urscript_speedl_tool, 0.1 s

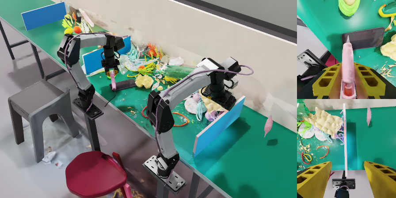R 306 735 835, 32 89 32, 68 2 -73, 74. L -217 907 1284, 2 100 2, 97 -2 26, 22. Camera 1031, 0 65 76, 100 0 0

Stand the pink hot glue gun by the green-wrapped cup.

speedl(in_tool([0.000, 0.000, 0.000, 0.00, 0.00, 0.00]), a=5) # right
rq_move(55) # right
speedl(in_tool([0.123, -0.078, 0.005, -0.01, 0.02, 0.01]), a=5) # left
rq_move(213) # left
